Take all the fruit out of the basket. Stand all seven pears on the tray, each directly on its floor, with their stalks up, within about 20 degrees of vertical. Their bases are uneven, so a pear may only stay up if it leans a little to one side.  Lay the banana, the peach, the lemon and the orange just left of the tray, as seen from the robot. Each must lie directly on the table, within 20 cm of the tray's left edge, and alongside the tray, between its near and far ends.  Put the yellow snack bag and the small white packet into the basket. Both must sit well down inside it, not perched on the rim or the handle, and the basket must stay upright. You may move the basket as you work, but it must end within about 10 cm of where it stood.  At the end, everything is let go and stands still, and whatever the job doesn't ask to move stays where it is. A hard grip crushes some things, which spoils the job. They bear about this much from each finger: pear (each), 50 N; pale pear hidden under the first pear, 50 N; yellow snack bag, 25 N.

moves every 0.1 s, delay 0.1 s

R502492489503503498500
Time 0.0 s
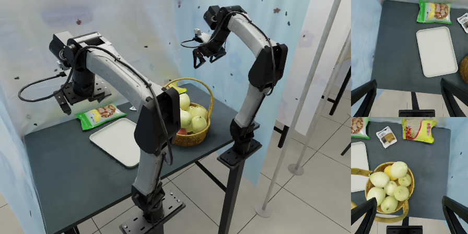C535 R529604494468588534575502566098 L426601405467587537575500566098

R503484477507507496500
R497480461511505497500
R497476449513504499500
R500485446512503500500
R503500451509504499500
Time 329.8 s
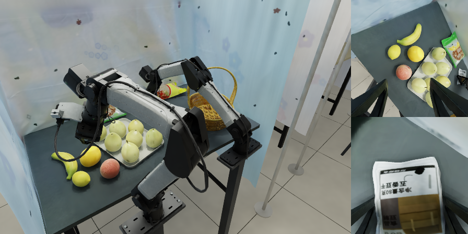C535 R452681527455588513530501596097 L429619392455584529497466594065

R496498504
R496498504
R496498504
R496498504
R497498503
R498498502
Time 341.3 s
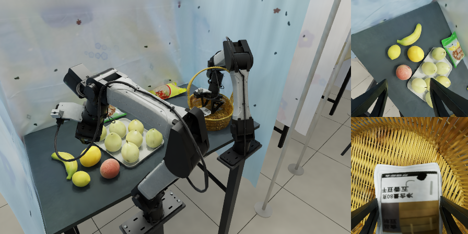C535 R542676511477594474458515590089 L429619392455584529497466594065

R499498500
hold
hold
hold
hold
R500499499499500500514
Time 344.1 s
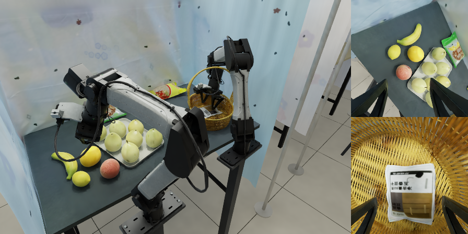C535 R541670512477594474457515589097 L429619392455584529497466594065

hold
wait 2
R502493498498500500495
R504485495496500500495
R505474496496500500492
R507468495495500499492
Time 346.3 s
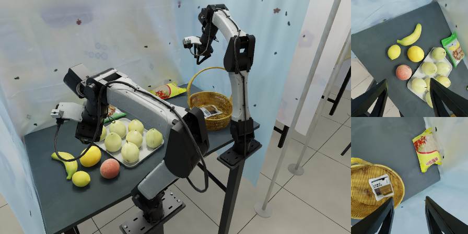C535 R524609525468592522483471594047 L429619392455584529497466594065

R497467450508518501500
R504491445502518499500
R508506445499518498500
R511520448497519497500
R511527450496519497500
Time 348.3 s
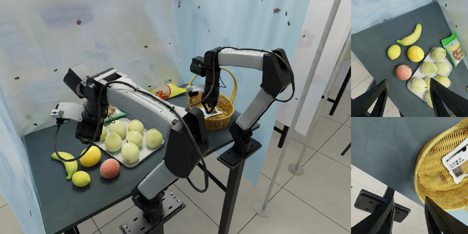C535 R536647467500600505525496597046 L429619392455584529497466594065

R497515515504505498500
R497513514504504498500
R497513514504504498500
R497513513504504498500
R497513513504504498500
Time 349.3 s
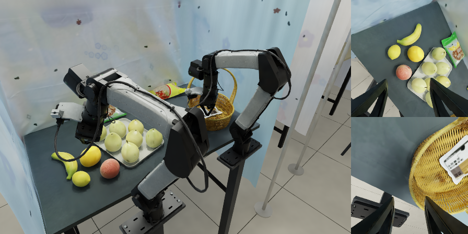C535 R536651471502600508529492595046 L429619392455584529497466594065

hold
hold
hold
R497507503501500502500
R494514507502499503500
R495524508502499503500
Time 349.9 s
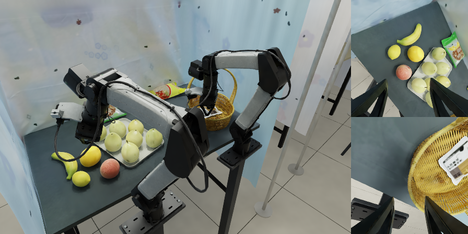C535 R536652471502600508529492595046 L429619392455584529497466594065

R495529508502499503500
R496529506501499502500
R496526505
R495519505501498502500
R496515504501498502500
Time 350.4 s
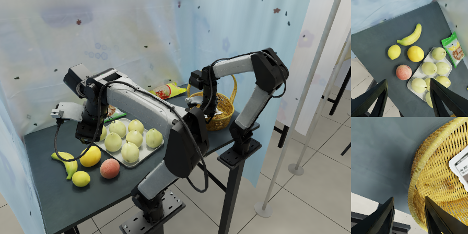C535 R537664472503600507531492595046 L429619392455584529497466594065

R497511503
R498509502500497501500
R498505501
R497502501
R498501501
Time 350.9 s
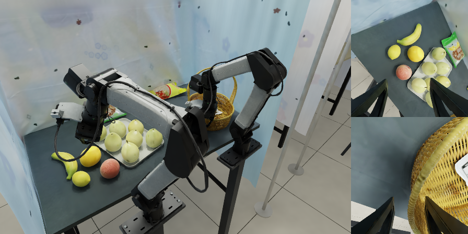C535 R537668472503600508531492595046 L429619392455584529497466594065

hold
R499500500499497500495
R499500500499498500495
R499500500499498500494
R499499500500499501494
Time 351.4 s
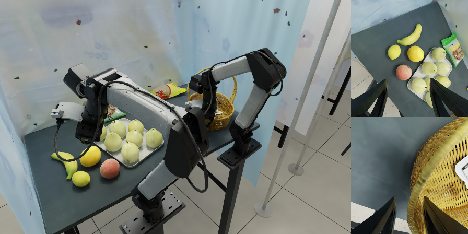C535 R537669473503600507530492595041 L429619392455584529497466594065

R499499500500499501494
R499498500500500501494
R499499500500500501494
R499499500500500501494
R499499500500500501494
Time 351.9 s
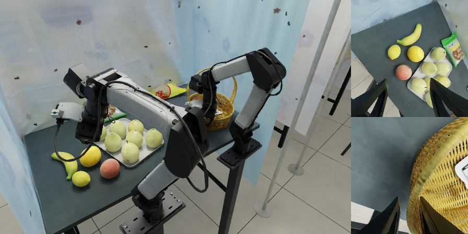C535 R537669473503600507529492595030 L429619392455584529497466594065

R499499500500500501494
R498499500500500501494
R498499500500500501494
R498499500500500501494
R499499500501500500494
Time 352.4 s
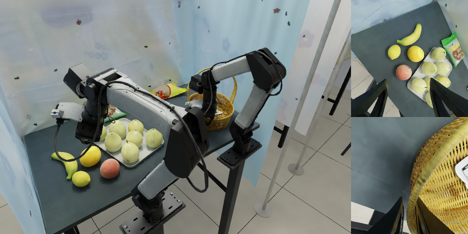C535 R537669473503600507529492595019 L429619392455584529497466594065

R499499500501500500494
R499499500501500500494
R499499500501500500495
R500499501501501500495
hold
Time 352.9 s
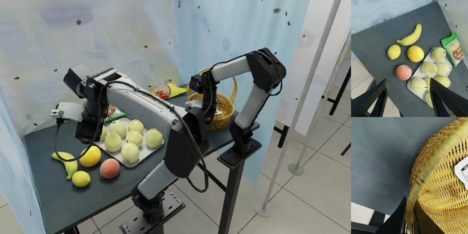C535 R536669473503600507529492595008 L429619392455584529497466594065

hold
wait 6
R499499498
R497498497499502500500
R492498493499503500500
R488497490499504500500
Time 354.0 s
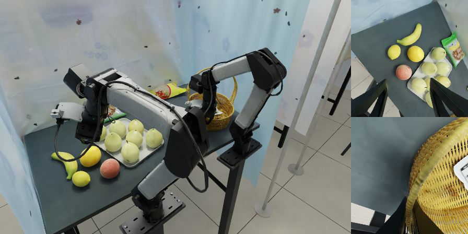C535 R536669473502600508531492595008 L429619392455584529497466594065

R482497487499504500500
R478496486499505500500
R472496484499505500500
R468497483499506499500
R466498481499506499500
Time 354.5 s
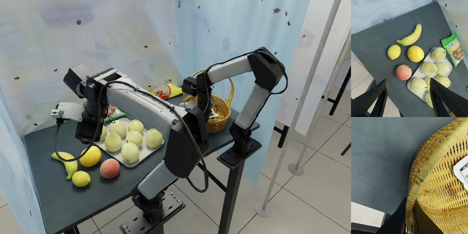C535 R528668467501600508533492594008 L429619392455584529497466594065

R466499480499507499500
R466499479499507499500
R466500479498507498500
R466500480498507498500
R468501480499506498500
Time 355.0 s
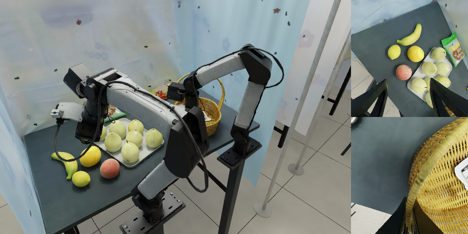C535 R514667458501600508537493592008 L429619392455584529497466594065

R472501481499505498500
R475502482499504497500
R478502486499504497500
R481503488499503497500
R488504491499502497500
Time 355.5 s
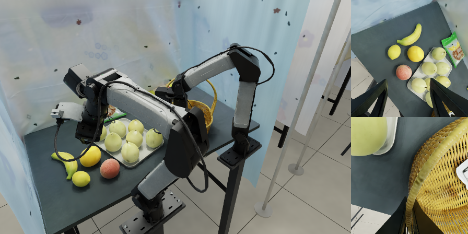C535 R503667451500600507542493591008 L429619392455584529497466594065

R492504493499501497500
R496504495499500496500
R497504496499499496500
R498504497499499496500
R499504497499499496500
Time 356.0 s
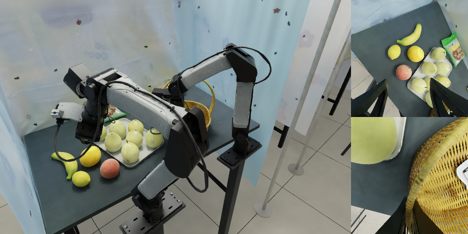C535 R500667450500600507544493590008 L429619392455584529497466594065

R499504497499499497500
R500504497499498496500
R500503497499498497500
R500502498
hold
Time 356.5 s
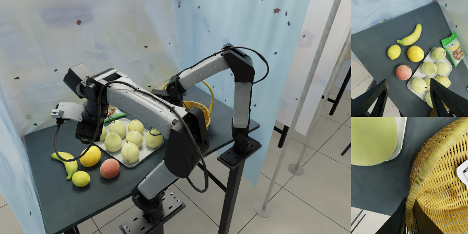C535 R500668449502600507544492590008 L429619392455584529497466594065

R501501499
R502501499
R502501499
R502501499
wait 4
R501501499500500500538
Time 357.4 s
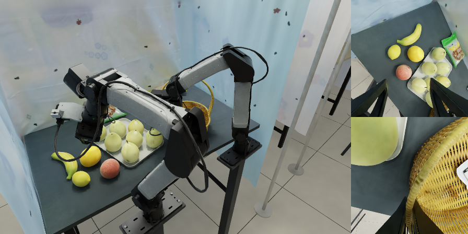C535 R500668449503600507543492590008 L429619392455584529497466594065

R500501499500500500538
R500501500500501500522
R501501502
R501501502
R501501502
R501501502
R501501502
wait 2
R505494499500501498500
R509486498500501496500
R510474496499501495500
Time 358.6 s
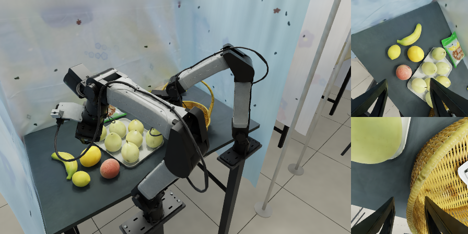C535 R500668448504600506542493591045 L429619392455584529497466594065

R507461496499501496500
R490446498499504505500
R478437499499506512500
R466429503499510519500
R459424507498512524500
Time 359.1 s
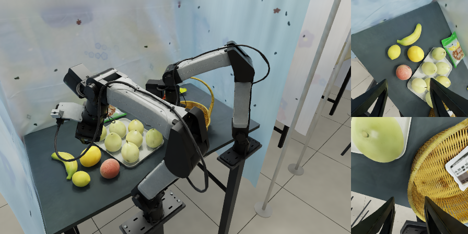C535 R496654449501600506545494589045 L429619392455584529497466594065

R456424513497514527500
R455425519496515529500
R456428529495516530500
R454431535495516531500
R454438546494516532500
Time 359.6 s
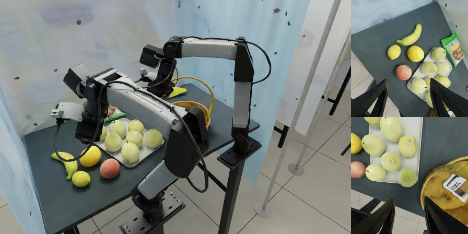C535 R478627456468595506558515580045 L429619392455584529497466594065

R452444554494516534500
R458454567494517535500
R463458575495517537500
R477471578495516536500
R488485578496515534500
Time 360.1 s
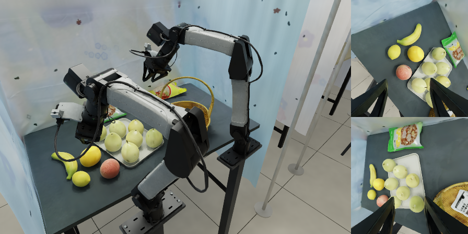C535 R469614480441580510568542560045 L429619392455584529497466594065

R501502573496514530500
R507501570498514530500
R511497566501513530500
R514495565504513530500
R519496563505513529500
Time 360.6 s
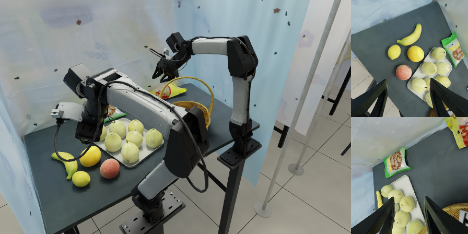C535 R477629508429569517570564533045 L429619392455584529497466594065

R522500562506514528500
R524504561506514526500
R526510561506515524500
R529516559506515523500
R533517558506516522500
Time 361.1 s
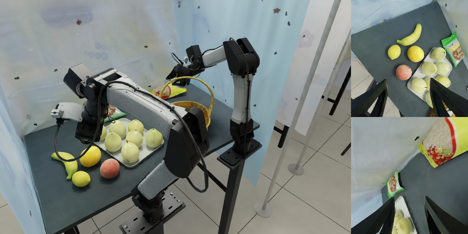C535 R492643529422554532560579511045 L429619392455584529497466594065

R536517555506517521500
R539517552506518520500
R535514544507516517500
R531511537507514515500
R523503530508510513500
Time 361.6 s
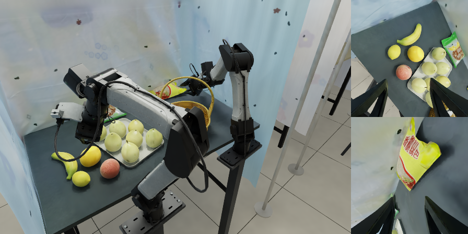C535 R510663546426546549547588489045 L429619392455584529497466594065

R518498526509508511500
R514494521509506509500
R512493517509505507500
R509493513508503506500
R508494511507502505500
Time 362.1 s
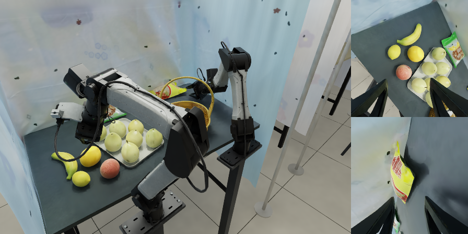C535 R517669552428541557538591482045 L429619392455584529497466594065

R505492509507501504500
R503489507508500503500
R501486507509500502500
R501486506509500502500
R501487506508499502500
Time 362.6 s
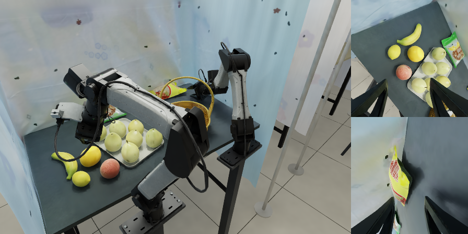C535 R519671553429540558536591481045 L429619392455584529497466594065

R501487506508499502500
R501487506508500502500
R501489505507500502500
R500493503505500501500
R500496502
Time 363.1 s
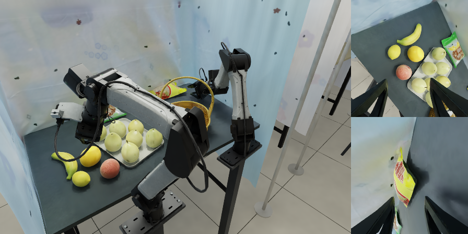C535 R519668555428536560535593486045 L429619392455584529497466594065

hold
hold
hold
R500502499
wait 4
R495504505
R491506510499501500500
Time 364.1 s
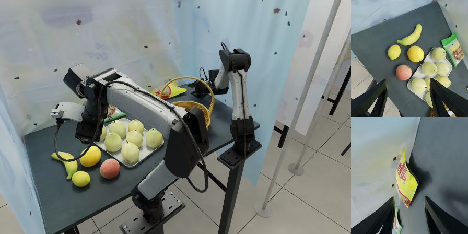C535 R519667555428534560534593488045 L429619392455584529497466594065

R482509517
R476505526
R472500528
R472499525
R479498520
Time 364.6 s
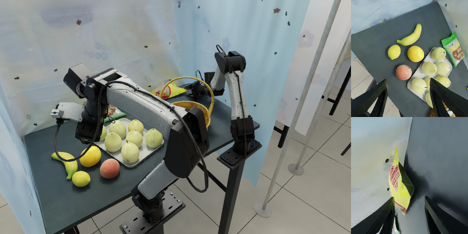C535 R513674560428535559534593486045 L429619392455584529497466594065

R484498518
R487497515501501500500
R488497514
R490497510
R492497507
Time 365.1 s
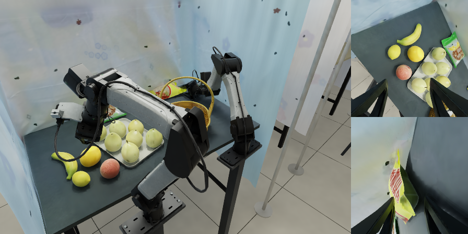C535 R509674564427534560533593488045 L429619392455584529497466594065

R493497505
R493497505
R493497505
R493497505
R495498504
R498501502
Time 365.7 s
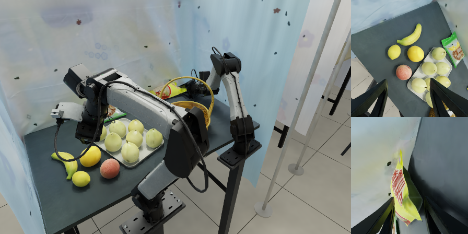C535 R507673565427533560533594488045 L429619392455584529497466594065

R501502501
R501502501
hold
hold
hold
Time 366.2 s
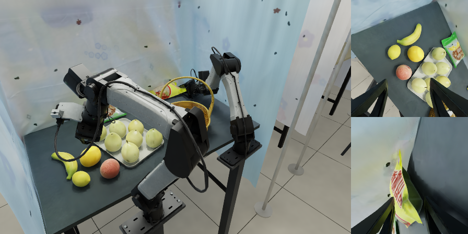C535 R507674566428535560534593487045 L429619392455584529497466594065

hold
R500499500501500500495
R500499500501500500495
R500499500501500500493
R500499500501500500493
R500499500501500500493
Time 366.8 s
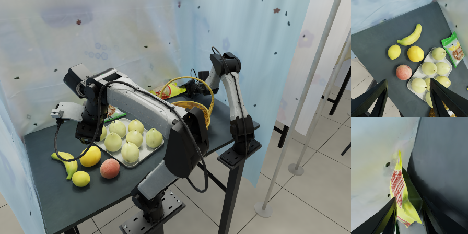C535 R507674566428535560534593487037 L429619392455584529497466594065

R500499500501500500493
R500499500501500500493
R500499500501500500493
R500499500501500500493
R500499500501500500493
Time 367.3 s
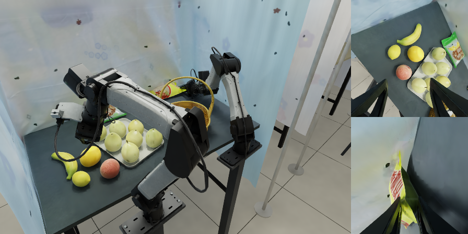C535 R507674566428535560534593487025 L429619392455584529497466594065

R500499500501500500493
R499499500501500500493
R499499500501500500493
R500499499500500500493
R500500499500499500495
